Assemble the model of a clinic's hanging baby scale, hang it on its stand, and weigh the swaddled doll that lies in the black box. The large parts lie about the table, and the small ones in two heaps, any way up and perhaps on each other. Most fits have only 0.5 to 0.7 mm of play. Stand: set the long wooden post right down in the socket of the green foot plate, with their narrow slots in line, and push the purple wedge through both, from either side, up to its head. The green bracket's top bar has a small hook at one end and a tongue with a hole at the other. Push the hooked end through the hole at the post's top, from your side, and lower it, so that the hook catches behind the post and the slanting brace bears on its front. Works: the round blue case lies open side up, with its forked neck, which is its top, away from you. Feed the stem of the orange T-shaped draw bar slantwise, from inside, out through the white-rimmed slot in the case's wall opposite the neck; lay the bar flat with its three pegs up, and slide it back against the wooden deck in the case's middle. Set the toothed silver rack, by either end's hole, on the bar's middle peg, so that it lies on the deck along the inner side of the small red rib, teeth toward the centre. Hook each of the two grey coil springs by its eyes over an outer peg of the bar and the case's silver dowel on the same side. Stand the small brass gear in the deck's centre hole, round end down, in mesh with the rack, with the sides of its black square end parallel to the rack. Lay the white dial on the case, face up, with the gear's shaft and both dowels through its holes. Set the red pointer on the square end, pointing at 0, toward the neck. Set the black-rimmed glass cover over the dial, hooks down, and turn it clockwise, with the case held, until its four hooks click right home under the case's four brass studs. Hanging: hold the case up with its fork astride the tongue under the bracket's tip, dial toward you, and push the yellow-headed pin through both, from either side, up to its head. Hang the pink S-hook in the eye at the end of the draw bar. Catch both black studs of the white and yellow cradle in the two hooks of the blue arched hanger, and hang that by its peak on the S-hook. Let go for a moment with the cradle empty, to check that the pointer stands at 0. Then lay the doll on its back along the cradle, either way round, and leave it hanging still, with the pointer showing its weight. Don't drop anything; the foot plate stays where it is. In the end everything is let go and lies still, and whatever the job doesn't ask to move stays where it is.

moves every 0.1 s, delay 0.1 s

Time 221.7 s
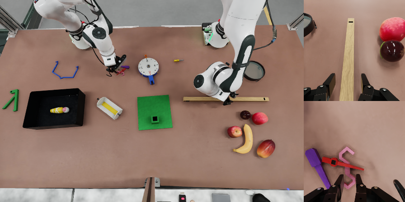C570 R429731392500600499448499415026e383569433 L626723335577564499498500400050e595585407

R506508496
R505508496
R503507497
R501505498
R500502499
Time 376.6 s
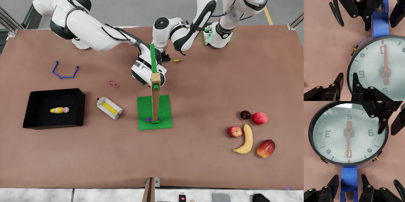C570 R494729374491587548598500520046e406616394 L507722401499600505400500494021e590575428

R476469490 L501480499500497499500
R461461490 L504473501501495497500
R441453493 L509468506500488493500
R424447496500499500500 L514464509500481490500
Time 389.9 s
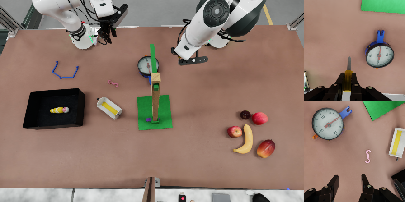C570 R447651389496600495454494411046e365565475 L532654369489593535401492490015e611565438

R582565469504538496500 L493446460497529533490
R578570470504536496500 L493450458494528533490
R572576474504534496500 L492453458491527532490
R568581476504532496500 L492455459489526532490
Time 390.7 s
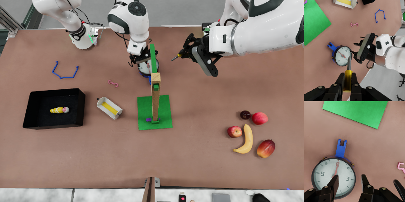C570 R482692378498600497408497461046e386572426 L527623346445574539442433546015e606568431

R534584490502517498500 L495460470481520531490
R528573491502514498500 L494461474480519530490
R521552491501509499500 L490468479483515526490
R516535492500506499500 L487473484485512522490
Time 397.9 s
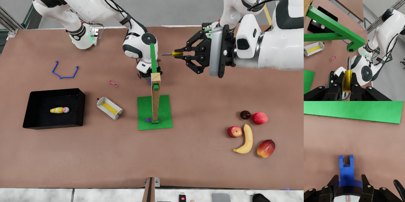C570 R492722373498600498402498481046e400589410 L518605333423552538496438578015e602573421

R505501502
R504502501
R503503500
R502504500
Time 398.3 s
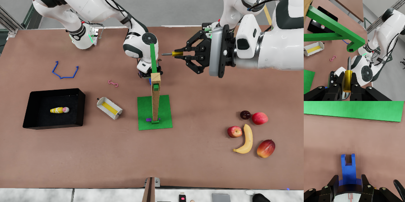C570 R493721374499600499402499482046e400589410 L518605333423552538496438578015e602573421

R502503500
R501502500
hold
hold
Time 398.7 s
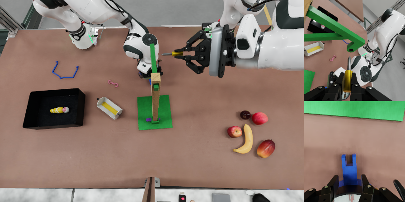C570 R493722374499600500402499482046e401590409 L518605333423552538496438578015e602573421

hold
hold
R499500500500499500510
R499501500500500500510
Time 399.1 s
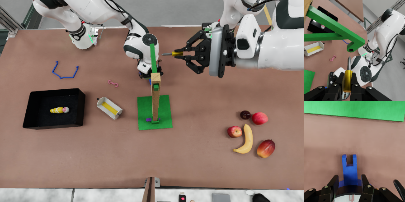C570 R493722374499600500402499482046e401590409 L518605333423552538496438578015e602573421

R499504500500500500509
R499506500
R499510499
R500514499500499499500
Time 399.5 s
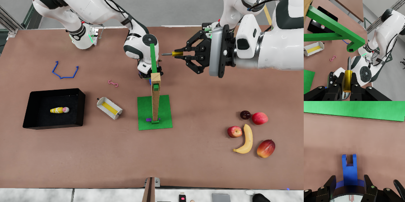C570 R493723374499600500402499481056e401590409 L518605333423552538496438578015e602573421

R500516498
R501518496
R501518495
R501517494498499499500
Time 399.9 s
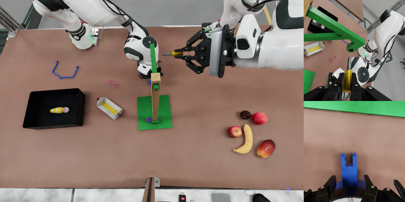C570 R493727375499600502402499481056e402592408 L518605333423552538496438578015e602573421

R502514494497499499500
R502510493497498500500
R502507493496498500500
R501504492496499500500
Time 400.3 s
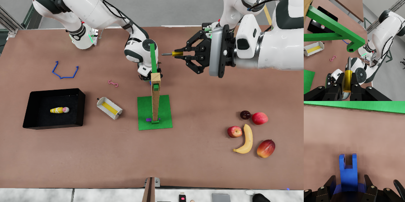C570 R493730375499600503402500481056e403594407 L518605333423552538496438578015e602573421

R501503492496499500500
R500503492496499500500
R500503492497499500500
R500503493497499500500
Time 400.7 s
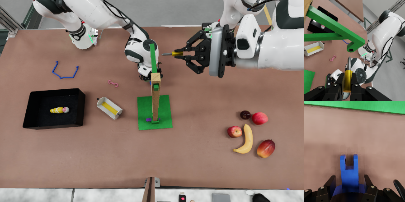C570 R493730375499600502402500480056e403594407 L518605333423552538496438578015e602573421

R500502495
R500502497
hold
hold
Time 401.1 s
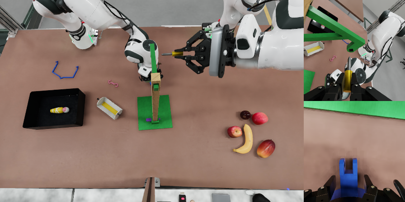C570 R493731373499600500402499479056e403594407 L518605333423552538496438578015e602573421

hold
hold
R500499501500501500460
R500499501500501500460
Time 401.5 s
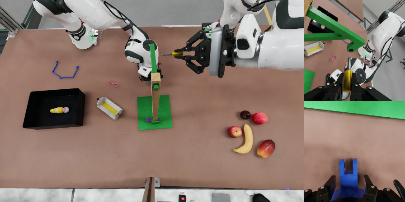C570 R493731373499600500402499479055e403595407 L518605333423552538496438578015e602573421

R500499501500501500460
R500499501500500500462
R500499501500500500468
R500499501500500500468
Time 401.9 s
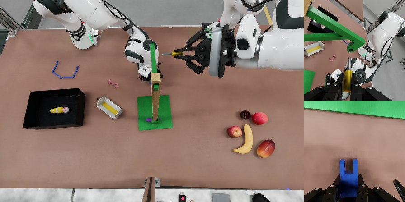C570 R493731373499600500402499480031e403595407 L518605333423552538496438578015e602573421

R500499501500500500468
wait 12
R499495501498500499490
R499491501497500499490
R498480504493500498490
R497470507490500498490
R493457512485500497490
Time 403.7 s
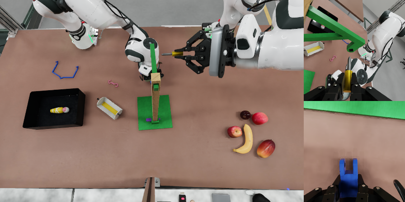C570 R495730374501600497402500480031e403593409 L518605333423552538496438578015e602573421

R489447515482500497490
R485441519480500497490
R482438522480500497490
R480439525481500497490
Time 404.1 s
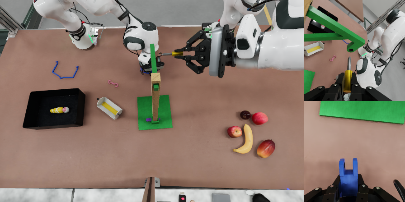C570 R496718379504598481402500479031e401584419 L518605333423552538496438578015e602573421

R479442527481500497490
R479445527482500497490
R479447528483500497490
R480446523485501498490
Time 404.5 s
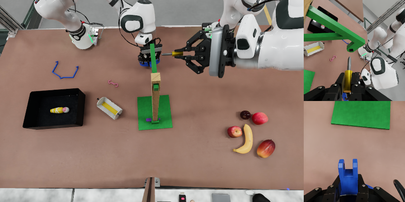C570 R494703388508593463402500479031e395574433 L518605333423552538496437578015e602573421

R481444517486501498490
R484438502487501499490
R487433490487501499490
R491430474487502499490
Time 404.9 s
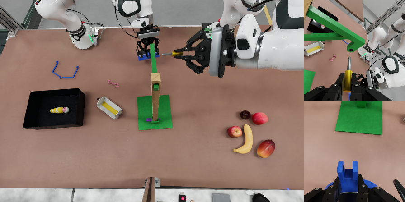C570 R492689395510587452402500480031e387568443 L518605333423552538496437578015e602573421

R493429465486503499490
R496430455485503499490
R500432447484502499490
R502435439484502499490
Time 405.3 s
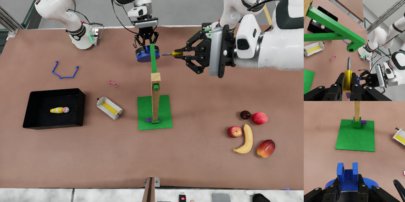C570 R491671387510580441401500483031e380565449 L518605333423552538496437578015e602573421

R503438435484503499490
R503441432485503499490
R504443431484504499490
R506446431484504499490
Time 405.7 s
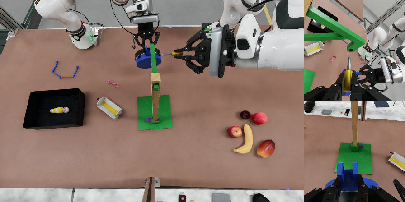C570 R492656371510570430401499485031e379565449 L518605333423552538496437578015e602573421

R507449430484504499490
R509452429484504499490
R510454428483504498490
R510456432483503498490
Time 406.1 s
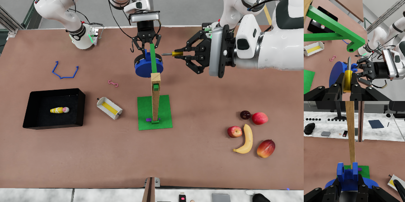C570 R492642353509558419401499489031e380565446 L518605333423552538496437578015e602573421

R509458436484503499490
R507464447488503499490
R506467456490503500490
R505473468493502500490
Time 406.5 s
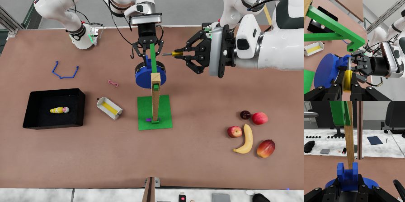C570 R494632337508546411400501491031e383567441 L518605333423552538496437578015e602573421

R503478476495501501490
R502483483497501501490
R500486486497501502490
R499488487498501502490
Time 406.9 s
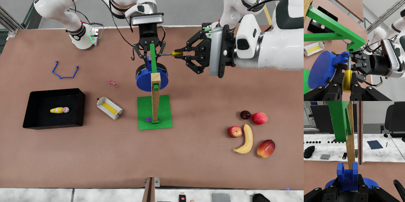C570 R496629333508543410400502492031e385568439 L518605333423552538496437578015e602573421

R499489487498501502490
R499489487498501502490
R499489487498501502490
R499491489498500502490
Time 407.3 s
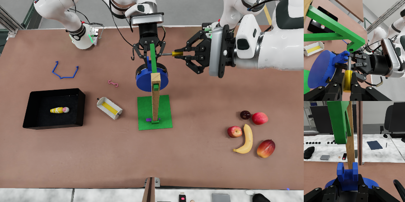C570 R495628333507543410400502493031e385568439 L518605333423552538496437578015e602573421

R500494492498499503490
R500497495
hold
hold
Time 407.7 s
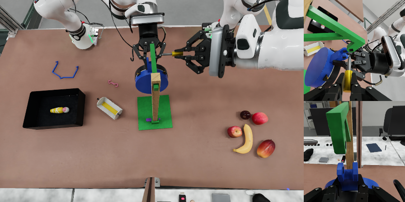C570 R495626330507541409400500493031e385568438 L518605333423552538496437578015e602573421

hold
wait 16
R498500501501501501490 L500501501
R498499501502501503490 L499501502
R497499502504501507490 L498502503501499500490
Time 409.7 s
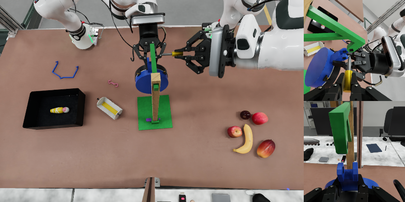C570 R495626330507541409400499492031e386568438 L518605333423552538496438578015e602573421

R496498502507502511490 L496502504
R495497503509503514490 L495502505
R497497502511503515490 L495501506
R499499502511503514490 L496500504
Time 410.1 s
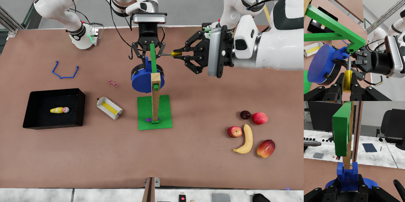C570 R493625330501544410401488493031e386568438 L517605333423551537496437578015e602573421

R501502501512503514490 L497500503
R503503500510503511490 L499500502
R505504499509502508490
R507505499507502504490
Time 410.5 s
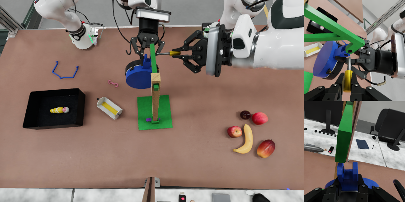C570 R491622331492549413403475494031e387569438 L516605334423551537496437578015e602572422

R507505499507501502490
R506506499506501501490
R506507500506501500490
R505508500505501500490
